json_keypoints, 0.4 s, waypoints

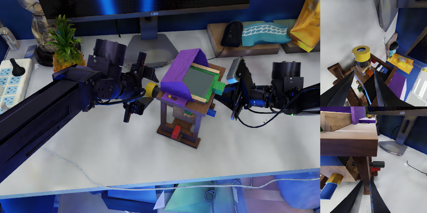R 472 -274 70, 59 72 -36, 78 -63 0, 12. L 493 -100 112, 36 -64 -68, 57 -42 70, 45. Camera 71 -12 607, 59 -15 -80, -25 -97 0
{"right": {"points": [401.2, -360.9, 113.0, 459.5, -263.9, 70.1, 484.2, -284.1, 70.1]}, "left": {"points": [449.1, -23.0, 193.7, 511.1, -113.5, 135.2, 474.1, -86.2, 89.6]}}

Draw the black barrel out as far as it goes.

{"right": {"points": [401.1, -360.9, 113.0, 464.1, -267.7, 70.1, 479.6, -280.3, 70.1]}, "left": {"points": [449.3, -29.1, 180.1, 514.6, -115.5, 118.9, 477.5, -86.5, 73.4]}}
